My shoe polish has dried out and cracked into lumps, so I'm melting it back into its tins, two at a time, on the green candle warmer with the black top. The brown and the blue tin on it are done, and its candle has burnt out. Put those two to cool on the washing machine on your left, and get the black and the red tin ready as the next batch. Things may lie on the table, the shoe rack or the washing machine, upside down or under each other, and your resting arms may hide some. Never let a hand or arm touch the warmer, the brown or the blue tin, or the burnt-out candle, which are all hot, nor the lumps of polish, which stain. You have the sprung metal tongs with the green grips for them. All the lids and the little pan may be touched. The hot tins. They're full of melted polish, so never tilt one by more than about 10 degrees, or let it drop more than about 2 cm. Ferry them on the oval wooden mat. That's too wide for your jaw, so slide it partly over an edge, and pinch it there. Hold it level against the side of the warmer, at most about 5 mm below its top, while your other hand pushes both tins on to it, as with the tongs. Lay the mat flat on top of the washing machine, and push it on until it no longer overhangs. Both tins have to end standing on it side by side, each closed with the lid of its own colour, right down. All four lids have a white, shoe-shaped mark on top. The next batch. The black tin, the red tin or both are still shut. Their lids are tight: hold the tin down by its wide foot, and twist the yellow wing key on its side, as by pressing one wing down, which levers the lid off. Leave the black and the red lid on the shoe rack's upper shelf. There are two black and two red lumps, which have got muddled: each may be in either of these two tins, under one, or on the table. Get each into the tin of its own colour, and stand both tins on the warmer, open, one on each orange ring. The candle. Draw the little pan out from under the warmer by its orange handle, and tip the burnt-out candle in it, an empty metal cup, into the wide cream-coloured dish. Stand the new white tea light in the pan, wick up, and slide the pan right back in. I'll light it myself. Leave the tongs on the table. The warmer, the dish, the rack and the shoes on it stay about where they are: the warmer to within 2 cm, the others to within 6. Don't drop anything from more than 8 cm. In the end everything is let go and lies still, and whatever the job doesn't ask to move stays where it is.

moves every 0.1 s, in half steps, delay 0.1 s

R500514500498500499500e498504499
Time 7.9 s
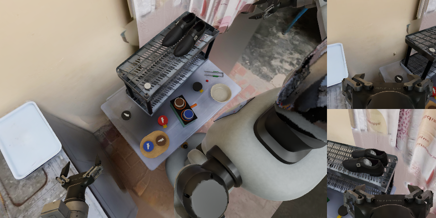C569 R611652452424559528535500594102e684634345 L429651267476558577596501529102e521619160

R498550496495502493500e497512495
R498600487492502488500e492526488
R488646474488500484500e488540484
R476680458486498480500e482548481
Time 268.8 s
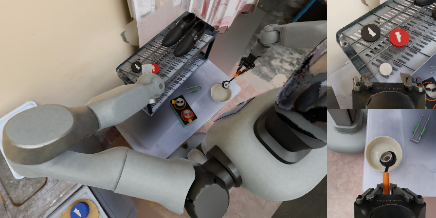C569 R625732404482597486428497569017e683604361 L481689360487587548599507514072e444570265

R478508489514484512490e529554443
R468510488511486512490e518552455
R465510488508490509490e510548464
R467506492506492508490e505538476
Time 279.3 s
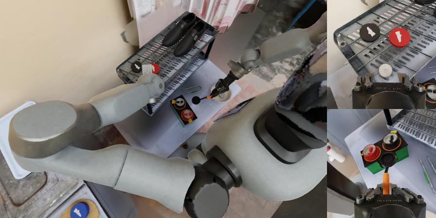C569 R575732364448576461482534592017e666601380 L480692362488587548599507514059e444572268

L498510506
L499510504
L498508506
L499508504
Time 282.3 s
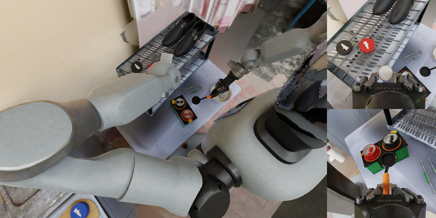C569 R575732364448576461482534592017e666601380 L503669355501589547599507484038e452554263

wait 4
L503508503499504502490e501504508
L511534509496508502490e498516533
L521568518495516503490e496538565
L536600523493524502490e496560590
L557624520492528501490e500582603
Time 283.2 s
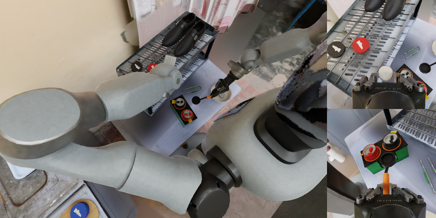C569 R575732364448576461482534592017e666601380 L508681357505590543596508472038e452562273

L579640513493532499490e506604612
L602646502493538496490e514620608
L617644491495538493490e523628595
L621628484497534492490e529624579
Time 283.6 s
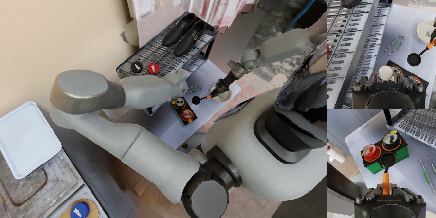C569 R575732364448576461482534592017e666601380 L528710358517591537584506447038e454582293

L616606474497530492490e532612560
L595578480499522492490e528588541
L559546488500512494490e518554521
L520518496e508522507
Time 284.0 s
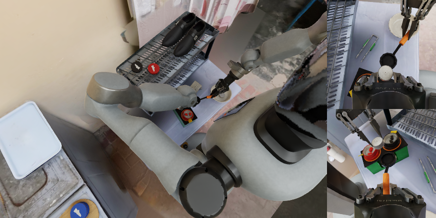C569 R575732364448576461482535592017e666601380 L548726353528591532574500433038e459600304

L500504503
L498500506
L496502505
L497500503
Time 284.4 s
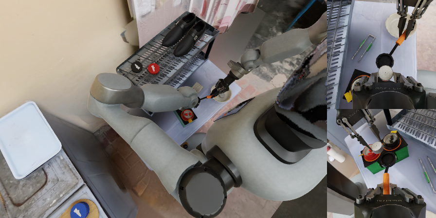C569 R575732364448576461482535592017e666601380 L548727353528591531574500433038e460602305

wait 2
L505504510
L512506516
L511506512
L508506512e520486520
